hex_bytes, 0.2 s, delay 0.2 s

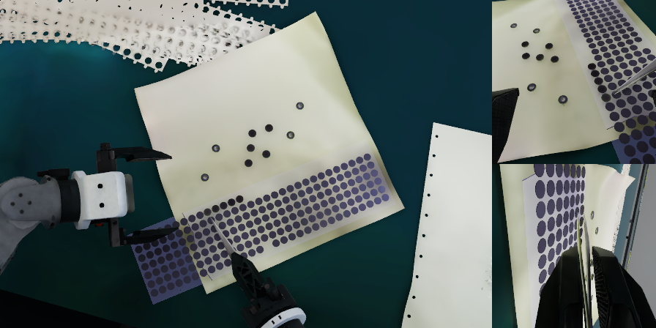R 0 823 32, -49 38 78, -20 -92 33, 7. L -86 771 111, 88 45 14, 10 11 -99, 81. Camera 858, 1 98 19, 100 -1 0

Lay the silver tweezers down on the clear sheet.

7FD8058008088017F8EC5800800800800800800001
